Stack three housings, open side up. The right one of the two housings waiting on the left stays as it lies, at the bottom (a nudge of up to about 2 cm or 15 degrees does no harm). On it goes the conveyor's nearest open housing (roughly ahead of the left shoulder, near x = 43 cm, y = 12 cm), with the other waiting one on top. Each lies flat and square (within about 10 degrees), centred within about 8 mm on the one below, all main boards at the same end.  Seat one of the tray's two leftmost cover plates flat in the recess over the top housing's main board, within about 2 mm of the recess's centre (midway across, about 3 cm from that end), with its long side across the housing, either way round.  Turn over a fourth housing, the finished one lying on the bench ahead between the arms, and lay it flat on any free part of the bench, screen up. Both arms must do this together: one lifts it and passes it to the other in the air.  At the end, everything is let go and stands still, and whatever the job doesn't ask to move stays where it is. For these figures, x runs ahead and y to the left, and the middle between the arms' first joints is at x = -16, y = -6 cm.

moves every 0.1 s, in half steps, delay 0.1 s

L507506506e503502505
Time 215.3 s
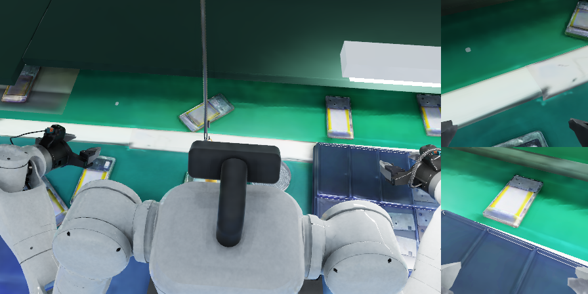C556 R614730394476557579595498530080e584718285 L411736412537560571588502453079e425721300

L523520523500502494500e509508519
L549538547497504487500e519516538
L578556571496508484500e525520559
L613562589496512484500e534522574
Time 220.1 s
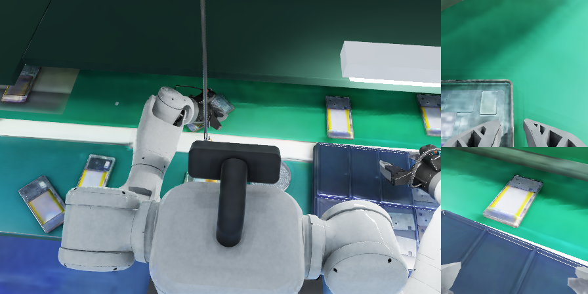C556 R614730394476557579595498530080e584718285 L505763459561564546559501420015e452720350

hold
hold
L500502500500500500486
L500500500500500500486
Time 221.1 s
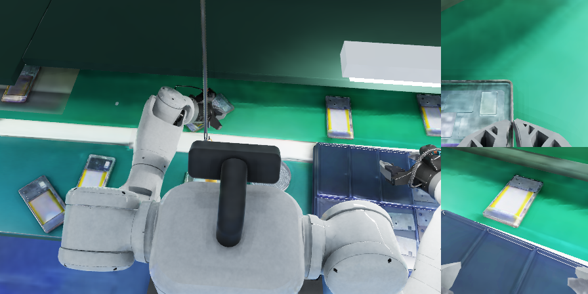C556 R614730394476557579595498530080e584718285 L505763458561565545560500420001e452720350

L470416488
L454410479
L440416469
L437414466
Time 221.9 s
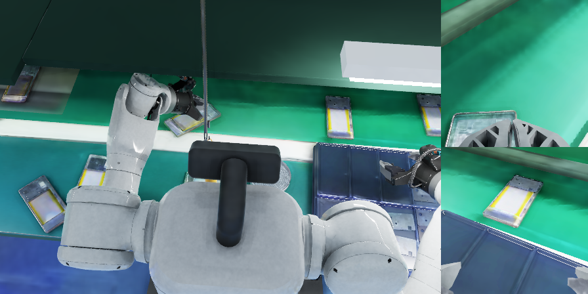C556 R614730394476557579595498530080e584718285 L491742450561565546560500420000e440721345

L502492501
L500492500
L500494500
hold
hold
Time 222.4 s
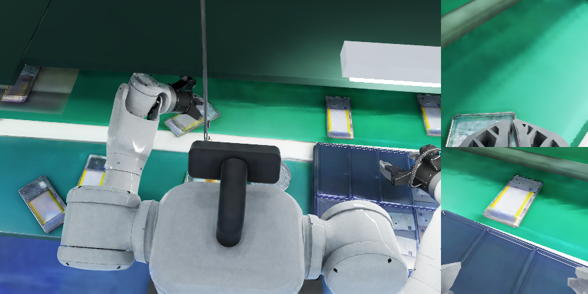C556 R614730394476557579595498530080e584718285 L492741450561564546560501420000e440721345

hold
L504522501496500505514
L506544502493502511514
L506538502494502509511
L503534503494500507500
L503538505494500507500
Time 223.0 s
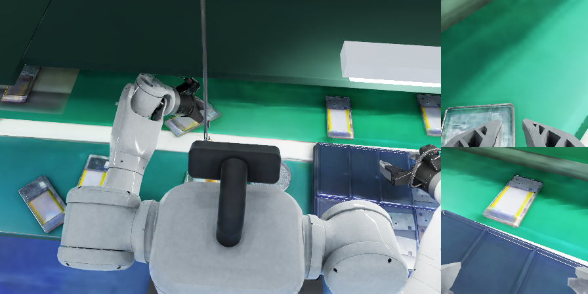C556 R614730394476557579595498530080e584718285 L492746450558569543559501419013e441721346

L506540502492500508500
L504524501495500505500
L504520501497500503500e518502503
L504522501496500505500e520502503
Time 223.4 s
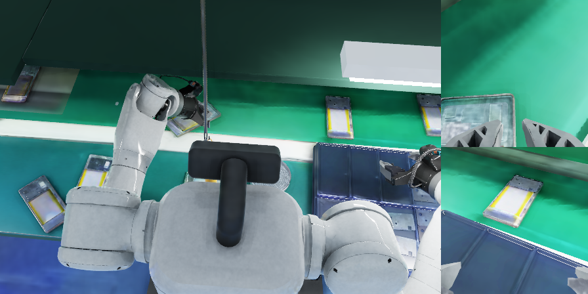C556 R614730394476557579595498530080e584718285 L493752451555572541558501419014e442720348

L506522500495500503500
L502518501
L502518501495500503500
L502516501
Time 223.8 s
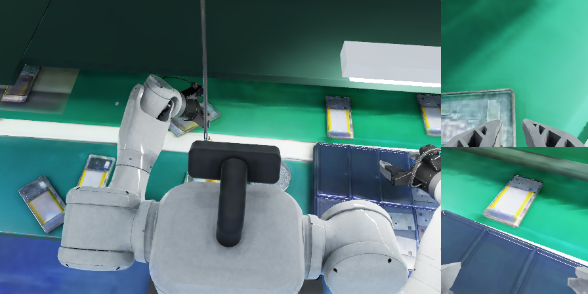C556 R614730394476557579595498530080e584718285 L493755451554574540558501419014e444720348

L504514501
L504516499497500503500
L502514501
L502510501
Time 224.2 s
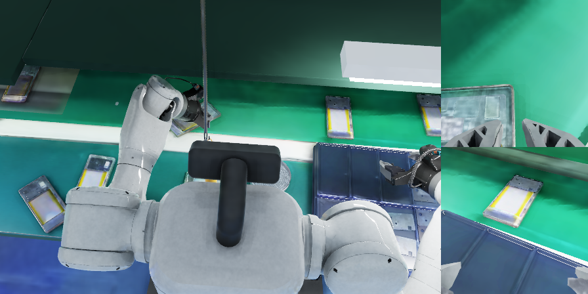C556 R614730394476557579595498530080e584718285 L494757451553576539558501419014e444720349

L500508500e513502499
L500506500e513502499
L502504499
L499506498
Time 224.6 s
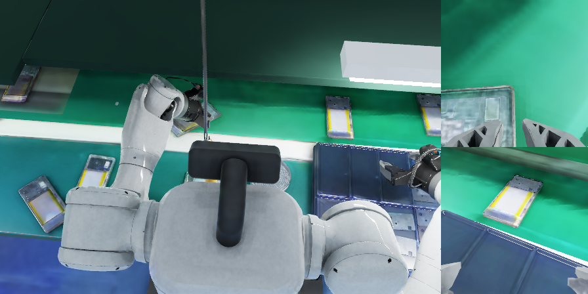C556 R614730394476557579595498530080e584718285 L494757451553576539558501419014e446720349

L498506499
L500504500
hold
hold
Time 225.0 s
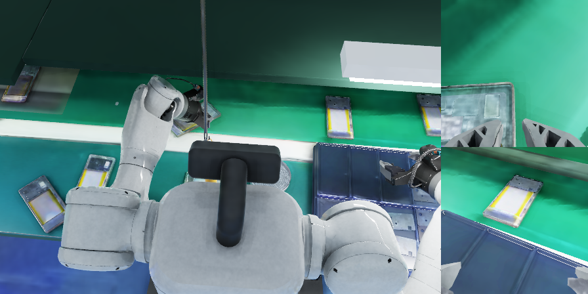C556 R614730394476557579595498530080e584718285 L494758451552576538558501419014e446720349

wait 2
L500502500
L501506498
L501508498
L501510498
L500508500
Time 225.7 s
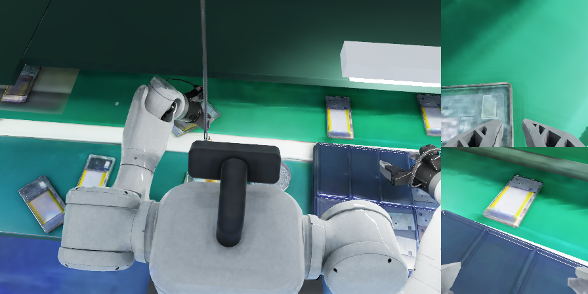C556 R614730394476557579595498530080e584718285 L494758451552576538558501419014e446720349

L500508500
L500508500
L500506500
L500506500
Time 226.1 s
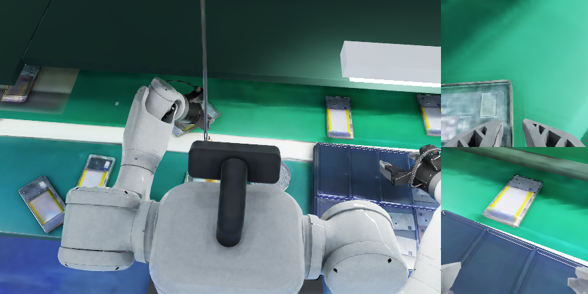C556 R614730394476557579595498530080e584718285 L494760451552576538558501419014e447720349

L500506500e514504495
L501506498e514504495
L501506498
L498508499
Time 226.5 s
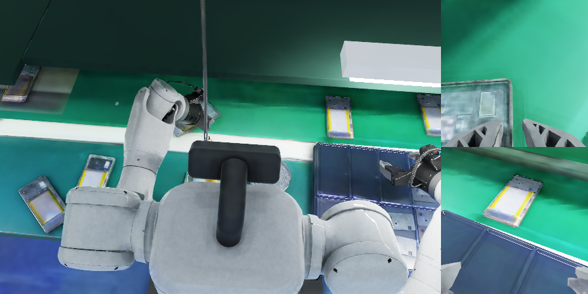C556 R614730394476557579595498530080e584718285 L494760451552576538558501419014e448721348

L500508500
L500508500
L498506499
L499508498
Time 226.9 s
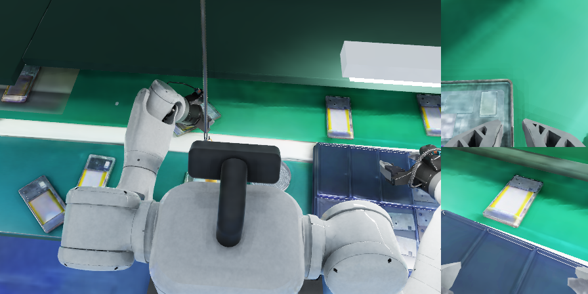C556 R614730394476557579595498530080e584718285 L494761451552576538558501419014e449721348

L499508498
L498508499500500500486
L498506499500500500486
L501506496
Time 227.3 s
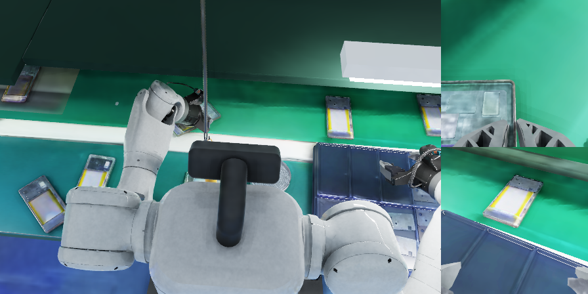C556 R614730394476557579595498530080e584718285 L494762451553576539558502419003e449721348

L501506496
L501506496
L500500500
hold
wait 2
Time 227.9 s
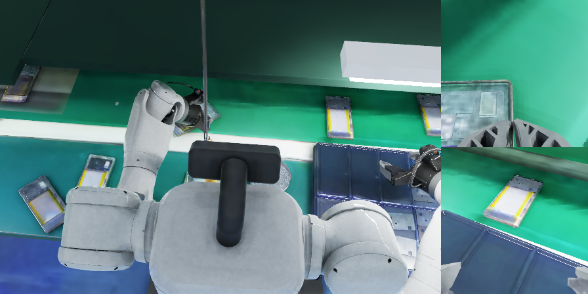C556 R614730394476557579595498530080e584718285 L494762451553576539558501419001e448721348

hold
L498482499502500499500
L499464498505500495500
L489442495509500490500
L479430494514500487500
L457432484516500486500
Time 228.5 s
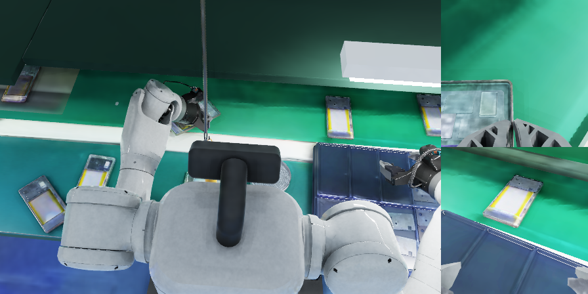C556 R614730394476557579595498530080e584718285 L493756449556572540558500418001e447722346

L443436472514500485500
L457460484510498494500
L484480500506498500500
L501486502
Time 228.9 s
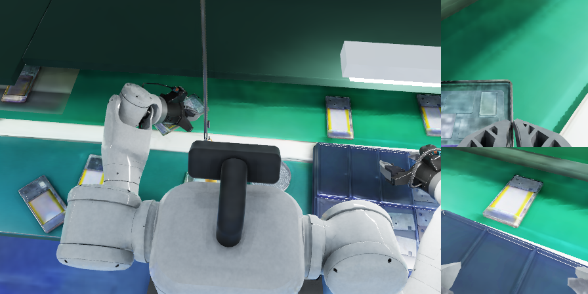C556 R614730394476557579595498530080e584718285 L485748445561566544558501419001e442724340

L501488502
L501488502
L501486504
L501490504
L499494502
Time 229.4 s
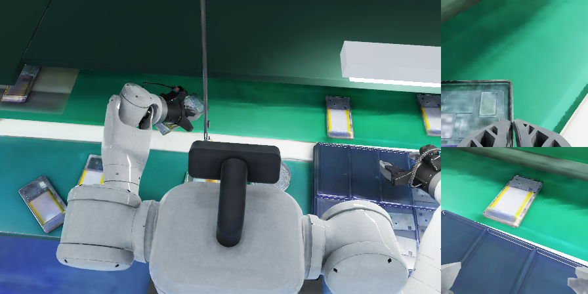C556 R614730394476557579595498530080e584718285 L485747445561566545558501419001e442724340

L499494502
hold
hold
hold
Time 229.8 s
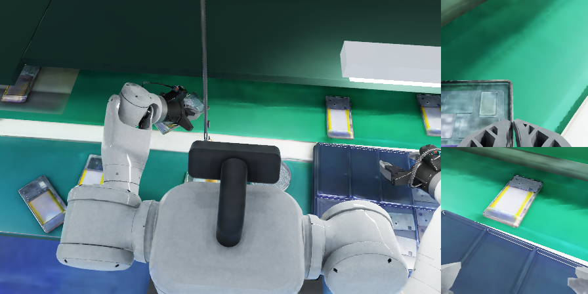C556 R614730394476557579595498530080e584718285 L485746445561565545558502419001e442724339

L494500498501496498500e502502494
L474502491500488492500e505510474
L444510476499478487500e511518445
L405520462498466485500e514522419
L372528444497456487500e517520399
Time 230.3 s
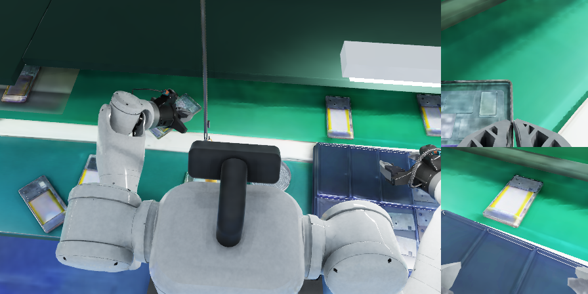C556 R614730394476557579595498530080e584718285 L478746443560561552567498426001e444726332

L337536422496448491500e520514381
L316538400495444496500e522504375
L307536381492444506500e519494377
L318526369492450512500e519484385
